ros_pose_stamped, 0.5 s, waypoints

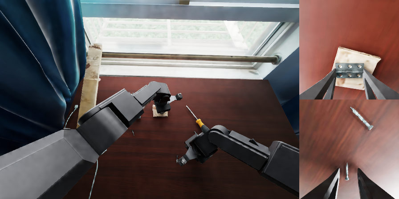R 321 -167 15, 0 0 -100, 82 57 0, 31. L 540 -19 18, 0 -1 -100, -96 -27 0, 45. Base. Camera 217 24 684, 50 3 -87, 2 -100 -2
right_pose: {position: {x: 0.3214, y: -0.1670, z: 0.0146}, orientation: {x: 0.461, y: 0.887, z: 0.000, w: 0.001}}
right_gripper: {position: 0.0311}
left_pose: {position: {x: 0.5405, y: -0.0189, z: 0.0183}, orientation: {x: 0.797, y: -0.604, z: 0.002, w: 0.002}}
left_gripper: {position: 0.0450}
base: {forward: 0.0000, left: 0.0000, turn_left: 0.000}

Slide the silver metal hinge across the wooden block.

right_gripper: {position: 0.0306}
left_pose: {position: {x: 0.5301, y: -0.0356, z: 0.0288}, orientation: {x: 0.758, y: -0.652, z: 0.002, w: 0.014}}
left_gripper: {position: 0.0392}
